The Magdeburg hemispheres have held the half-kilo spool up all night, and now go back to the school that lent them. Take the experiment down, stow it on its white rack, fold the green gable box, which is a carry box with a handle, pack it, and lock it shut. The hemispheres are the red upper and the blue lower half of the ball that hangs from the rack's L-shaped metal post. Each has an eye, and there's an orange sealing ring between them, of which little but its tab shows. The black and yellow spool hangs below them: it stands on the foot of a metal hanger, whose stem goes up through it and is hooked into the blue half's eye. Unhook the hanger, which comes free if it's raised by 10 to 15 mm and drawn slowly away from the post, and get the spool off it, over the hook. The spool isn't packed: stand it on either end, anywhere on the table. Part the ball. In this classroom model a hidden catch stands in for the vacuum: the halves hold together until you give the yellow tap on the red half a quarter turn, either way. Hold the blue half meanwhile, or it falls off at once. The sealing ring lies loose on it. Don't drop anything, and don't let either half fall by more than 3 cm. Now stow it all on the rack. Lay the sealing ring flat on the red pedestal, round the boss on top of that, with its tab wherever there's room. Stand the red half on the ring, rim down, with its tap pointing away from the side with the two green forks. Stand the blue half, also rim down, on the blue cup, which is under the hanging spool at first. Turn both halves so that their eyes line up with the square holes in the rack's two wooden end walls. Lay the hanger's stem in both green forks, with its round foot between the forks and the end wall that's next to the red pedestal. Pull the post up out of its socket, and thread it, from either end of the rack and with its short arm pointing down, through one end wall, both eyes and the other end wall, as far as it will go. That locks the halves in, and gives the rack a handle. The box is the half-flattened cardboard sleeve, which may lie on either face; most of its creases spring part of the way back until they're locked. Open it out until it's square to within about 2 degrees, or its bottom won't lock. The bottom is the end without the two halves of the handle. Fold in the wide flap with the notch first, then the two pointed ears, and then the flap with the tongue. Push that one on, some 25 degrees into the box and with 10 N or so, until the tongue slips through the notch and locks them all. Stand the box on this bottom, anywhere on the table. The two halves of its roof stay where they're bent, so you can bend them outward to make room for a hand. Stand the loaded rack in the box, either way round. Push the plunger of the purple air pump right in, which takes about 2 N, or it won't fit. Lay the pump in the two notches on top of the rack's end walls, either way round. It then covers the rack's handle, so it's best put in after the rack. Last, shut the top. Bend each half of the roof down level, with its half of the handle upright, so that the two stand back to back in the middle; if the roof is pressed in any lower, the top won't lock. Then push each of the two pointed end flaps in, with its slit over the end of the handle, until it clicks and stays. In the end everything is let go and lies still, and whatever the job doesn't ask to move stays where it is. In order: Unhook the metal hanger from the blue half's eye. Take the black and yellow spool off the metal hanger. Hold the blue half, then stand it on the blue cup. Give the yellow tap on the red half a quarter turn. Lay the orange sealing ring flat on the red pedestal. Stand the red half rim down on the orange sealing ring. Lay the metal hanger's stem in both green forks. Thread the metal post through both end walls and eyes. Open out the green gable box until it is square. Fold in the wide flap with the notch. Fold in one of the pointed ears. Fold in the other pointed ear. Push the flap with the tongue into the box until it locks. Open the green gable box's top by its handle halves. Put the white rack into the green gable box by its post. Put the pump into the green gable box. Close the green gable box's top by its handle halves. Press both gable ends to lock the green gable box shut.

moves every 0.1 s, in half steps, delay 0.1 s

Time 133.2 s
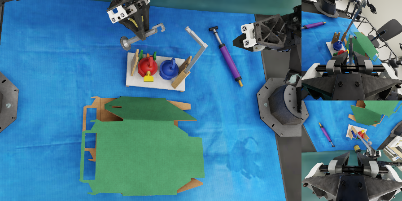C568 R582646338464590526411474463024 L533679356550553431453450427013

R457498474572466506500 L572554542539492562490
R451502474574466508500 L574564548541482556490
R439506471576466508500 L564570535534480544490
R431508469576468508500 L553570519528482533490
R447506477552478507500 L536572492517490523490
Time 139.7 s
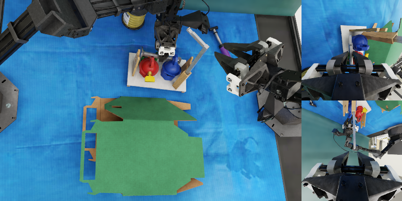C568 R569644332444556561427501431027 L550710356511590458495458409013

L496498502500500492490
L498498504500500492490
L502496502500500494490
L504494502502502496490
L504494502
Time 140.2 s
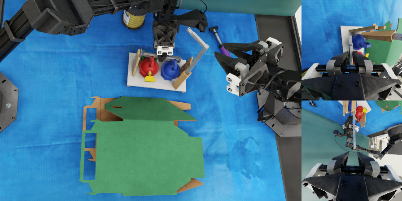C568 R569644332444556561427501431027 L550710356515589458494458409013

L502496500
L502494502
L502496502
L502496500
L502496500
L502496500
L502496500
L502494500
L502496500
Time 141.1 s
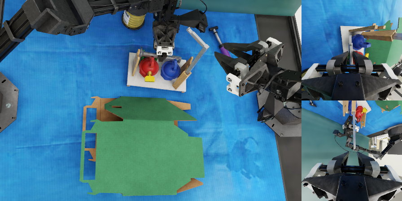C568 R569644332444556561427501431027 L550710356515590458492459409013

L502496500
hold
L500498500500498500514
L500498500500500498509
L502496500500498498506
L500492498
L500492498
L502490498
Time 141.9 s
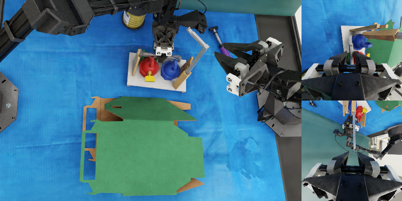C568 R569644332444556561427501431027 L550710356515590459492460409022

L502490500
L502494500
L500478510
L499460520
L479456525500500500500
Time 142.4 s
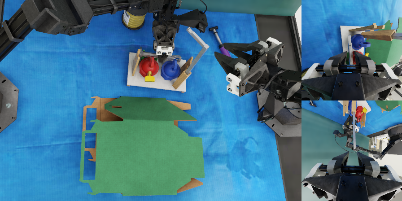C568 R569644332444556561427501431027 L549707356515590458492459409022

L461464524498498502500
L441464525
L429462527
L423458528
L419460528
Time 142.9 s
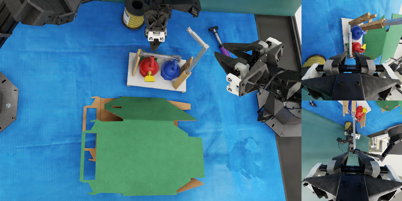C568 R569644332444556561427501431027 L538697361515589457494458410022

L415470520
L413480510496500500500
L435496483499494472510
L460508458503488444510
L483512439519480431518
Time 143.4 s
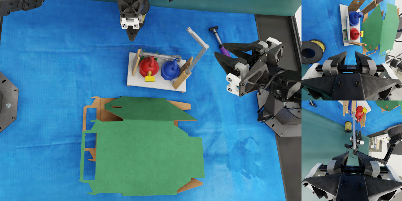C568 R569644332444556561427501431027 L523691361531586459489460409031

L491516429533474434513
L497514434549474444519
L503512434560476455513
L504512458539484476507
L503514486514490493500
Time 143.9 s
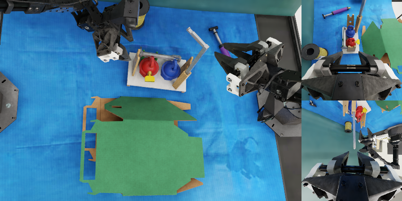C568 R569644332444556561427501431027 L523689347570571496493501400055

L498520504500494502500
L498524504
L496524500
L496524500
L496524500
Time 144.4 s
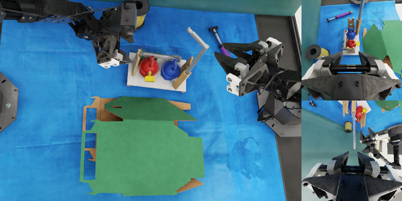C568 R569644332444556561427501431027 L523689348571570499496502400055

L496524500
L496524500
L498518500
L500512500
L500506500
hold
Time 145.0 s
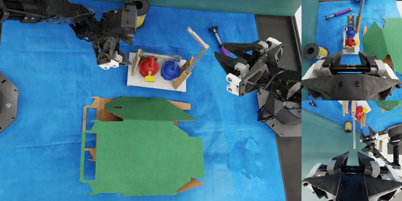C568 R569644332444556561427501431027 L522692348570572498496501400055

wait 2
R488510507 L516508503
R473516515500504500500 L532518506502502498500
R471528523 L538518504
R477528525502506498500 L536514500
R485528519 L530510495
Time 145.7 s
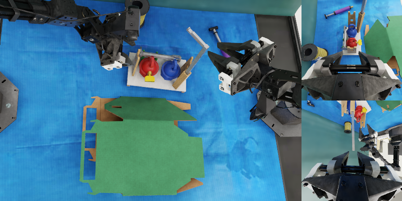C568 R565647334445556562426501432027 L526697349569572498496502400055

R491522514 L522502497
R493516514 L522500497
R491514516 L520500497
R491516516 L522502493
R491516516 L522502495
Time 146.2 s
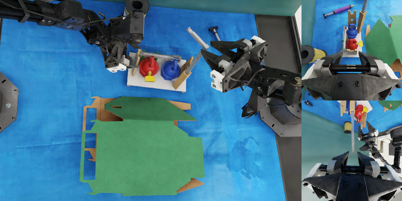C568 R563650336445556562426502432027 L528700349569572498496502400055

R493512514 L520500493
R494504508 L512496495
R494496502 L504494496500500498500
R496496500 L504496496
R496494502 L504496494
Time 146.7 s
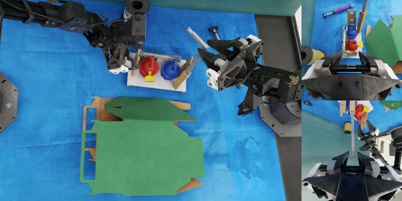C568 R562651337445556562426503433027 L529701349569572499496502400055

R496496502498500502473 L502496496500500498460
R498496502498500502473 L502496496498500498460
R498496502500500502486 L502496496500500500460
R498496502500500502491 L502496496500502500461
R498496502500500502491 L502496496500500500461
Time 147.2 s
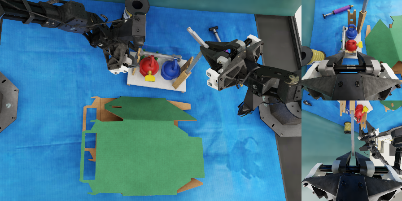C568 R562651337445556562426502433010 L530701349569572498496502400040

R498496502500500500491 L502496496500500498461
R498496502 L502496498
L502496498
hold
hold
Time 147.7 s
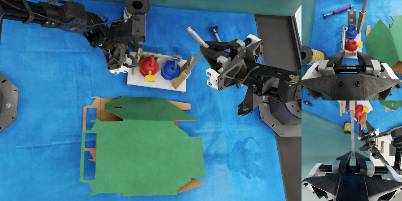C568 R562651337445556562426502433010 L530701349570572499496502400040

hold
hold
hold
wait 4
R498484500500500502491
R496466498498500504491
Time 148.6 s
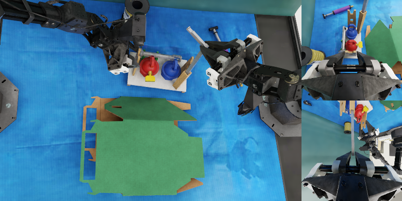C568 R561650337445556562426503433010 L530700348570572498496501400040

R498460498
R502466500
R504466500
R506470500 L500498504
R506472502
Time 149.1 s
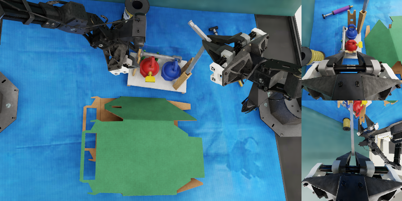C568 R560642337444555562426501432010 L530700348570572498496501400040

R508472502
R508472502
R508474500
R510482504494504500491 L498502500
R512492507490506500491 L498500500500500500490
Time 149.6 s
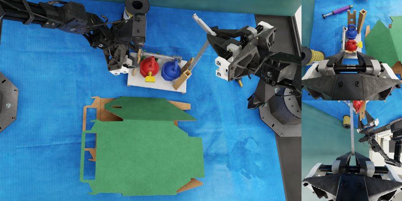C568 R560636337444556562426500433010 L530700348570572498496502400040

R519522513476510501491 L478504503498500502490
R527550515464514502491 L460508508
R529560517458520506491 L451508516
R529562515456522506491 L451506518
R527560511456524506491 L451506520
